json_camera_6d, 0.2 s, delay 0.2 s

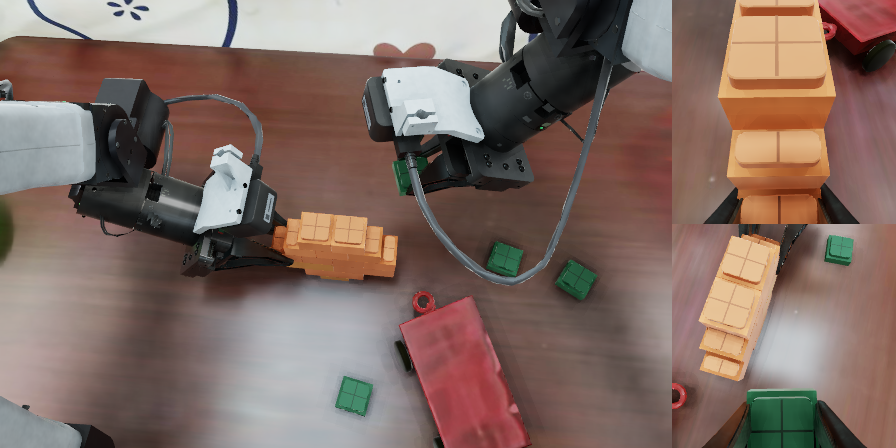R 72 -47 476, -54 38 75, -19 -93 33, 30. L -56 20 548, 85 30 43, -11 91 -40, 30. Camera 566, -3 -39 -92
{"right": {"position": [0.072, -0.047, 0.476], "rotation": [-0.822, -0.029, -0.569, -0.193, -0.926, 0.325], "gripper": 0.030}, "left": {"position": [-0.056, 0.020, 0.548], "rotation": [0.509, -0.293, -0.809, -0.114, 0.909, -0.401], "gripper": 0.030}}

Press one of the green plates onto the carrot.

{"right": {"position": [0.021, -0.026, 0.444], "rotation": [-0.843, -0.225, -0.489, 0.039, -0.932, 0.361], "gripper": 0.000}, "left": {"position": [-0.056, 0.021, 0.548], "rotation": [0.509, -0.294, -0.809, -0.114, 0.908, -0.402], "gripper": 0.000}}
